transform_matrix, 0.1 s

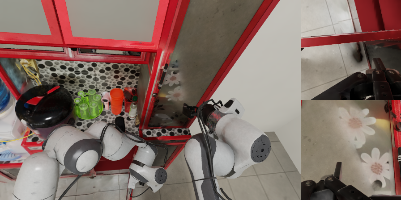R 399 -349 537, 82 6 -57, -8 100 -1, 87. L 285 -179 -49, 29 14 -95, 93 -26 25, 0. Camera -2 -12 1095, 59 -21 -78, -13 -98 17
right matrix: -0.572 -0.082 0.816 0.399 -0.053 0.997 0.063 -0.349 -0.818 -0.007 -0.575 0.537; gripper: 0.087
left matrix: 0.208 0.933 0.295 0.285 0.956 -0.257 0.140 -0.179 0.207 0.253 -0.945 -0.049; gripper: 0.000

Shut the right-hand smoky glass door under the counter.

right matrix: -0.572 -0.082 0.816 0.399 -0.053 0.997 0.063 -0.348 -0.818 -0.007 -0.575 0.537; gripper: 0.088
left matrix: 0.132 0.963 0.233 0.280 0.977 -0.167 0.134 -0.189 0.168 0.210 -0.963 -0.093
